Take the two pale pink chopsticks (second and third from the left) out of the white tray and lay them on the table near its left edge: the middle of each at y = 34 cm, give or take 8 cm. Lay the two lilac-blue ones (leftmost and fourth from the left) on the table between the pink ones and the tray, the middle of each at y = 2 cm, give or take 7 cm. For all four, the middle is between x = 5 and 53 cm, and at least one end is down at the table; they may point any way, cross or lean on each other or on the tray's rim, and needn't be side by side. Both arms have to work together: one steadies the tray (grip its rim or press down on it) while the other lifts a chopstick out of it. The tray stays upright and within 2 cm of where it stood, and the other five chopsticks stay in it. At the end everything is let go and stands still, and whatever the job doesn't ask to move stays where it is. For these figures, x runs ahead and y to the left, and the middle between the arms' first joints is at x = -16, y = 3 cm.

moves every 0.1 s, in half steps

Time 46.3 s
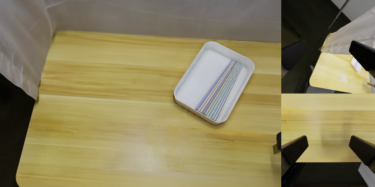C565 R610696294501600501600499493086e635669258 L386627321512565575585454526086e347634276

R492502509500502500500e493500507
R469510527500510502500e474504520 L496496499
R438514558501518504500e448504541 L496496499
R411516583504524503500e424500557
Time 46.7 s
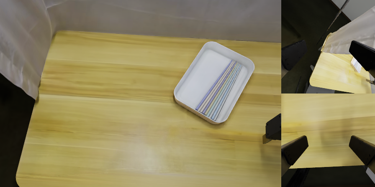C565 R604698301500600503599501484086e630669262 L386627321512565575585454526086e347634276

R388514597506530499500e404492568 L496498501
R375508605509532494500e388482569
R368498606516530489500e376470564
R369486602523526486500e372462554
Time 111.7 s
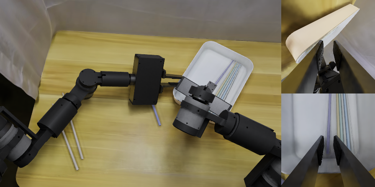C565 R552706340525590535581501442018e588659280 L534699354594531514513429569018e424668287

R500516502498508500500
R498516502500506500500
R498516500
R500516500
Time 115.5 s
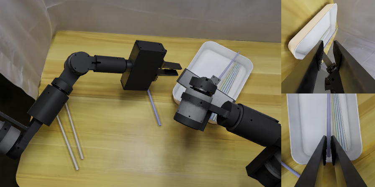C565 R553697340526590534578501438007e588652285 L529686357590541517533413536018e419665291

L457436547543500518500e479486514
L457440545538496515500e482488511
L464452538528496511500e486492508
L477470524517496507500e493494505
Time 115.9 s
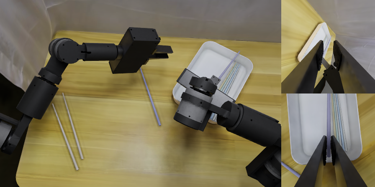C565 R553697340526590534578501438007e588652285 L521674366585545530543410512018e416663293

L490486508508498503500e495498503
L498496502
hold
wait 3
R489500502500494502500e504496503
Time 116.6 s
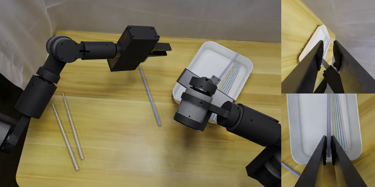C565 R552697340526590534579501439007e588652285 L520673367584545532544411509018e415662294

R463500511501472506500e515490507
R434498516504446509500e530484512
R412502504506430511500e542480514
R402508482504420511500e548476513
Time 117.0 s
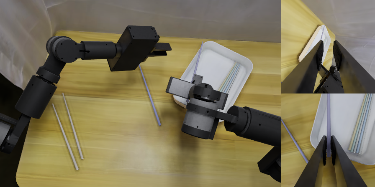C565 R539697341507590542595507470007e593649287 L520672367584545532544411509018e415662294

R406514460500420510500e550472513
R421518443499428508500e545474510
R444518441497444508500e537480507
R469512460497466506500e524488502
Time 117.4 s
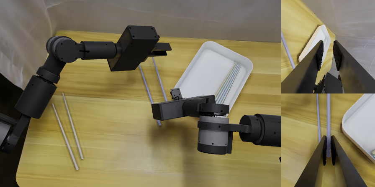C565 R521701330478590537596514525007e603644289 L520672367584545532544411509018e415662294

R489504484500488502500e510494502
hold
hold
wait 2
R500506500
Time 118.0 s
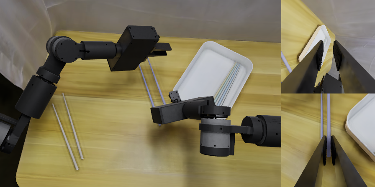C565 R520701329476590536595514528007e604644288 L520672367584545532544411509018e415662294

R502514502
R500520500e493540482
R500522500e488550477
R498524498
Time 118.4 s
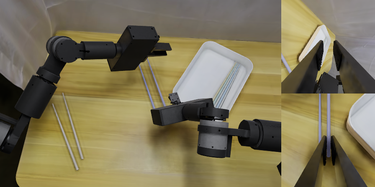C565 R521705329476590536595514528007e603651286 L520672367584545532544411509018e415662294

R500524498
R500522498e491536480
R500522500e488540477
R498520498
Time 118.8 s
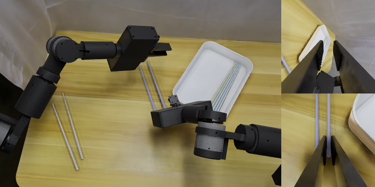C565 R521710329476590536595514528007e602656283 L520672367584545532544411509018e415662294

R498516500
R500512500
R500510500e492522486
R500504500500500500511e492520488
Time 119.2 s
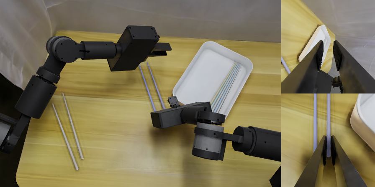C565 R521712329476590537595514528010e601659281 L520672367584545532544411509018e415662294

R498502498500500500511
R500500500500500500505
hold
hold
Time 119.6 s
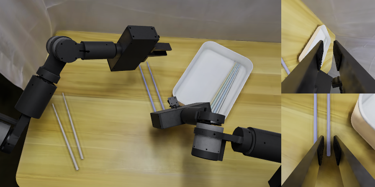C565 R520712329476590536595514528018e601660280 L520672367584545532544411509018e415662294

hold
R500492500
R500484498
R500480498
R500480498
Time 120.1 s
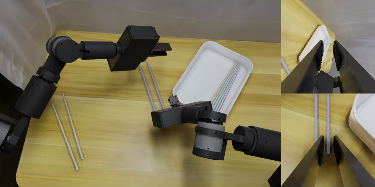C565 R521709329477590536595514527018e600659281 L520672367584545532544411509018e415662294

R500478498e489508496
R502478498e489510494
R501482496500500500507
R501480496500500500507
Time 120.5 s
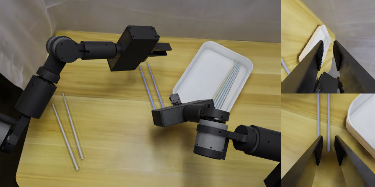C565 R521705328477590537595514527024e599659281 L520672367584545532544411509018e415662294

R501480496498500500510
R503480496500500500508
R503480496500500500512e491506496
R502480498500500500510e489508496
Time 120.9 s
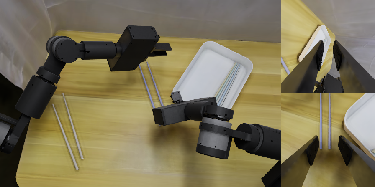C565 R522700328477590537595514528041e598659281 L520672367584545532544411509018e415662294

R501480496500500500512
R501480496500500500510
R500488498
hold
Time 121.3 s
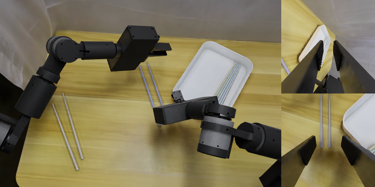C565 R522697327477590536595513527052e597658282 L520672367584545532544411509018e415662294

hold
hold
hold
hold
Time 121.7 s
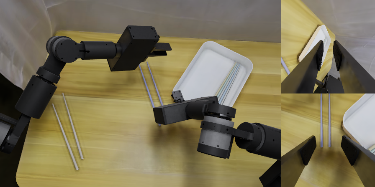C565 R522697327477590536595513527052e597658282 L520672367584545532544411509018e415662294

hold
hold
hold
hold
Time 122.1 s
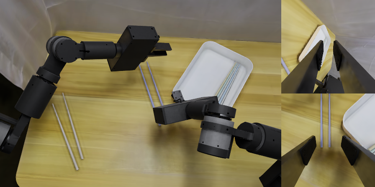C565 R522697327477590536595513527052e597658282 L520672367584545532544411509018e415662294

hold
hold
hold
hold
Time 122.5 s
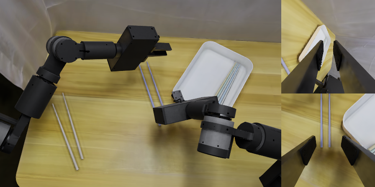C565 R522697327477590536595513527052e597658282 L520672367584545532544411509018e415662294

done
